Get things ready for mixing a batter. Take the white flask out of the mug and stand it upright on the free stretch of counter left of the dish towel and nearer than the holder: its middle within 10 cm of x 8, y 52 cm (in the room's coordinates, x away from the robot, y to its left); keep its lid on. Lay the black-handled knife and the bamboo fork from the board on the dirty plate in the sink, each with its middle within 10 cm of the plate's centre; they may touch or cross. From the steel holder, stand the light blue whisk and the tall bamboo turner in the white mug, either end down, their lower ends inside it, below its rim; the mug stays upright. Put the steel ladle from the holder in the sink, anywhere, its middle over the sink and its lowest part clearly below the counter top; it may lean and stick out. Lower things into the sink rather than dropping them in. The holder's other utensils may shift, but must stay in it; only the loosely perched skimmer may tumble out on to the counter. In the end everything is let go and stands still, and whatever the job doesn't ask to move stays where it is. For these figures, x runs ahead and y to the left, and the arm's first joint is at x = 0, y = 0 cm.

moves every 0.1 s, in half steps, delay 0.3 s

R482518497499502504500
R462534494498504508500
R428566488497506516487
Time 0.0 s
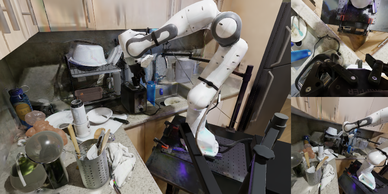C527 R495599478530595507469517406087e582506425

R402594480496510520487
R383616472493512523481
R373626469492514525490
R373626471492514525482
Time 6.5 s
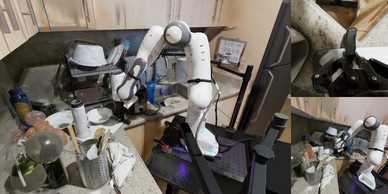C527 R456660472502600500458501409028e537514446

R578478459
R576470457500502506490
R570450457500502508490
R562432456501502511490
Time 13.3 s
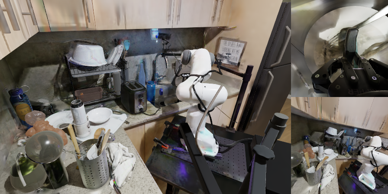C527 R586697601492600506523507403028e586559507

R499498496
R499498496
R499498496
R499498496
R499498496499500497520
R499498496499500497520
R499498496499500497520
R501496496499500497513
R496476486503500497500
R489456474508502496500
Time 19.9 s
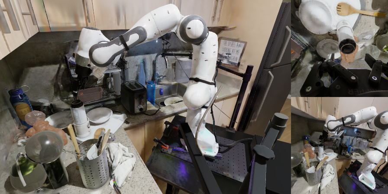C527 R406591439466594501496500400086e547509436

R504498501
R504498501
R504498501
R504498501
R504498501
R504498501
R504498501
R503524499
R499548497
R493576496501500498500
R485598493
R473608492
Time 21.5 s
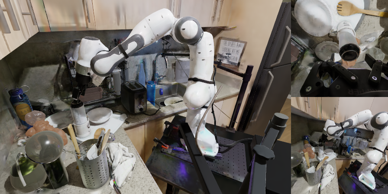C527 R404603439466594503496502400086e542511440

R482530497
R486512498
R490504499
R490504497
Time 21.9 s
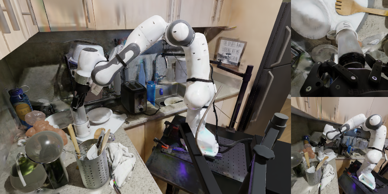C527 R401615439466594502497500400086e535515445

R492508498
R494508498501502498460
R496508499501500498460
R497506501501500498460
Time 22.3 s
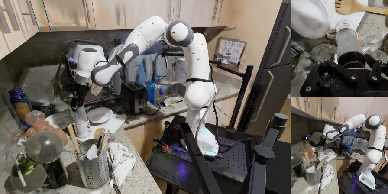C527 R400615438466594502496500400086e534515445

R499504502498500499460
R501504503499500497460
R502504501499500497460
R502504501
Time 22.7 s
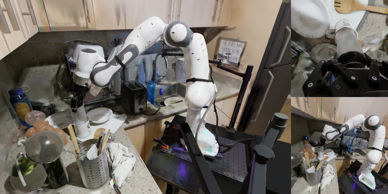C527 R399615438466594502496501400073e533516445

R502504501
R504504499
R504504499
R504504499
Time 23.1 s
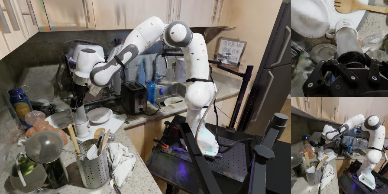C527 R399615438466594502496500400073e533516445

R504504499
R504504499
R504504499
R504504499
R504504499
R504504499
R504478499
R504452499
R503410499
R499370497
R496334499502500507490
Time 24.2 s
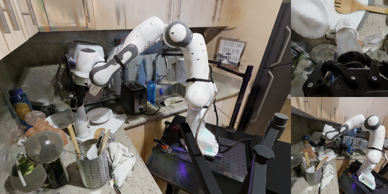C527 R399615439468595501496500400073e533516445

R498314499503500509490
R503324499505498510490
R507342498505498510490
R530378491504494508490
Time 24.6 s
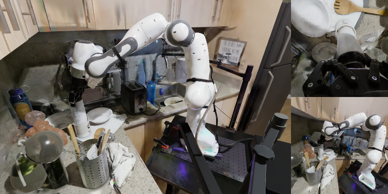C527 R399604438470596500496498400073e535515443

R554406481504490508490
R594440466505484506490
R631464457506480506490
R663484452508476507490
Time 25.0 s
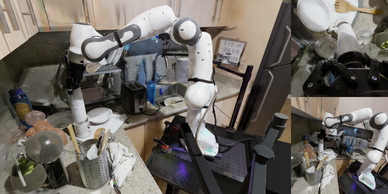C527 R401587437470595499498498400073e542511439

R682492454510476507490
R689494458514478509490
R690494461514478510490
R684492452513476512490
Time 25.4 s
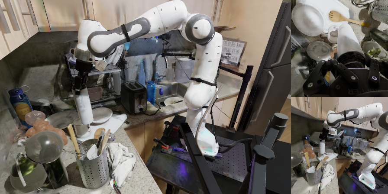C527 R416585427473596491511494401073e554508430

R678494444510476514490
R668496431508476513490
R658498421508474515490
R645498409508474515490
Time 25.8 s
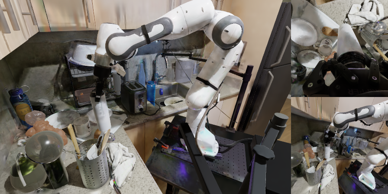C527 R442589417476596489525495403073e576507417

R634500399505474516490e668568498
R618500388505474516490e648566515
R606502380503474518490
R594504374502476515490
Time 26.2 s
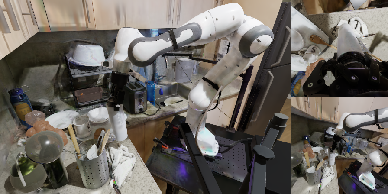C527 R464593402479597486540496408073e598512411

R585506369502478515490
R575508366502480515490
R566510361499480516490
R551514357498480518490
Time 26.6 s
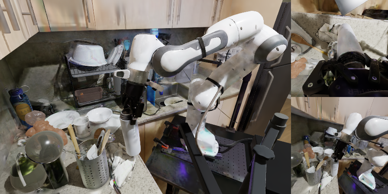C527 R482598381480596482555496416073e612518415

R539518353497478518490
R522526348497478518490
R507530341493478515490
R492528349492482512490
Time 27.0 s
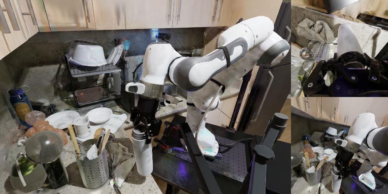C527 R496603359482596480567497425073e616520418

R485526359491484510490
R476528394491492508490
R471532424491496508490
R469528453493500508490e431476481
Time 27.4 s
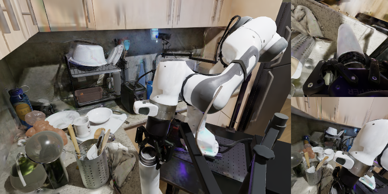C527 R502611339481596478576500435073e611517416

R467522471493502508490e445482487
R469504480495504511490
R474502490499504510490
R479502493501502509490
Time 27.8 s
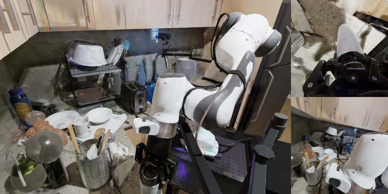C527 R502619329483595475579498439073e600513413

R482502497501502509490
R484502499501502509490
R484502499501502509490
R485502502502504507490
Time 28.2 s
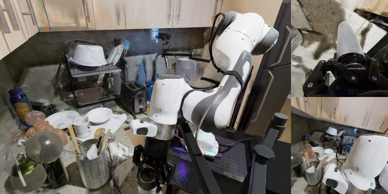C527 R501619327483595473579497439073e596511413

R484502503502504507490
R486502504502504507490
R486502504502504507490
R486502506502504507490
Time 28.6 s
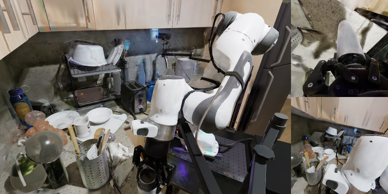C527 R500619326482594473579498439073e596511413

R487502507503502505490
R487502508
R487502508
R500502508500502506490
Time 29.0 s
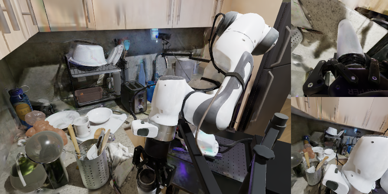C527 R500619326481594473579498438073e596511412

R510502509497502510490
R522502511494502513490
R532502512490502514490
R529502513493502510490
R525502514496502507490
R519502514499500504515
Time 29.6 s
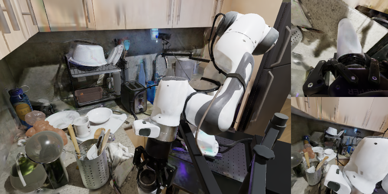C527 R501619325478593471579499438073e597512413

R513500512497500501515
R512500510498500499515
R510496509497500501509
R509464511
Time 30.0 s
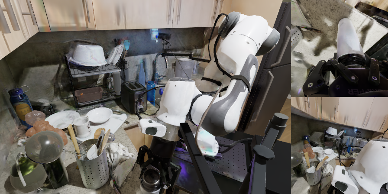C527 R503619326475592470578501438076e600512415

R509436518
R520398531
R529372542
R529370547502500507500
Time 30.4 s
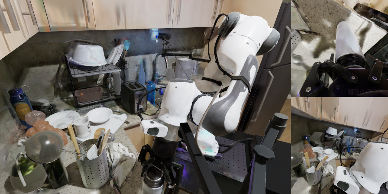C527 R505620327477592469578499438088e602513417

R527378548504500508500
R506402567508500507494
R484424585511498505494
R451444619514494502485
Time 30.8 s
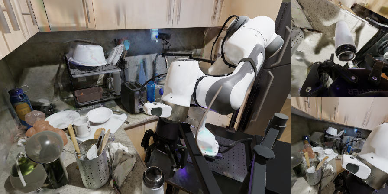C527 R509605331478592467579497439088e613517424

R426458645517490499489
R408470662520486498482
R397476669521484498490
R393486668522484496484
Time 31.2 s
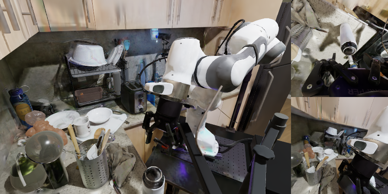C527 R507593342477592468581500441075e622523428

R390494665522482496492e428454482
R386506659523482494490e407444482
R381512654521480492500
R376526650522480490500
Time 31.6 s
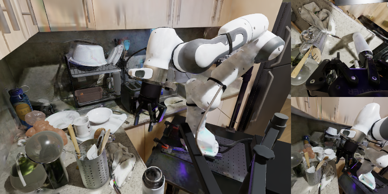C527 R494590366480594473585503447055e618520429

R371534646520480489500
R363552638520480489500
R354564626520480489500
R343582602522480490500
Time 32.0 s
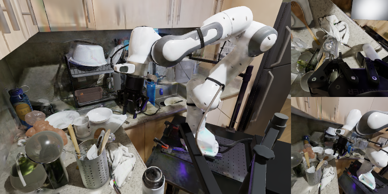C527 R480592387484597480590506456048e607514427

R334598583522478490500
R331614552520478489500
R329624533518478491500
R331630511518478491500
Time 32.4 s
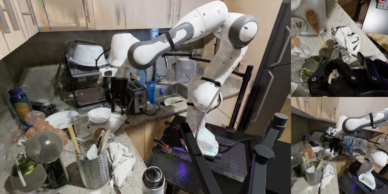C527 R463601404490599487594505465048e585507427

R336630495515480492500
R351618487513482493500
R364606487512488495500
R388582490511492497500
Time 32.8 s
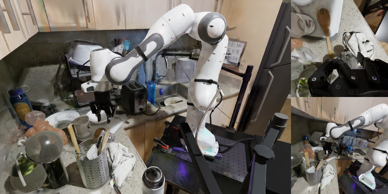C527 R444618408496600494597503477048e556507428

R408562494509496499500
R434538498508498500500
R454520507506500502500
R469508511506502502500
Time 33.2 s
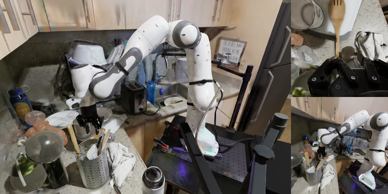C527 R429633405500600498599499485048e534514430

R477502514506504502500
R481502515506504502500
R483504516506504500500
R487506515506502500500
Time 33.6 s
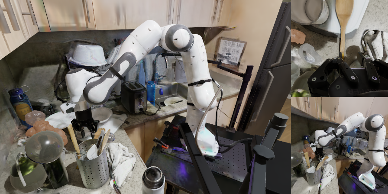C527 R424636403500600498599499487048e528518430

R493506510
R496504507
R498502506
R501498504
